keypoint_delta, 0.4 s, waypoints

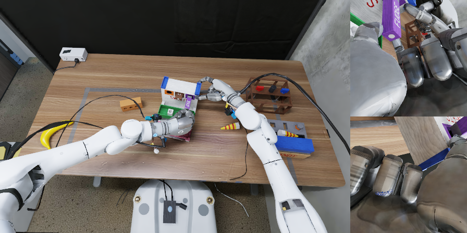R 115 708 500, -69 71 16, -23 0 -97, 64, tips -70 -129 231, -69 -207 231, -28 -145 132, -7 -147 129, 13 -153 122. L 52 729 404, 22 21 95, 97 -15 -19, 19, tips -64 153 216, -66 182 218, -33 152 123, -12 153 120, 8 159 113. Camera 848, 0 89 46, 100 0 0

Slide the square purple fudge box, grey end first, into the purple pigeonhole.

R500499501496500484504501514 L504500512482503503518497497t500500500i500500500
